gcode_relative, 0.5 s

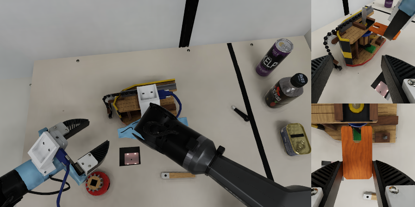R 290 -47 129, 28 1 -96, 6 -100 0, 43. L 281 104 155, 57 -71 -41, -78 -62 0, 71. Camera 121 -39 710, 38 -4 -92, -11 -99 0

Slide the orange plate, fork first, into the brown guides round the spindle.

T1 G91 G1 X8.4 Y0.8 Z0.3 A0.0 B0.0 C0.0 S0.0
T2 G91 G1 X0.0 Y0.0 Z0.0 A0.0 B0.0 C0.0 S71.7
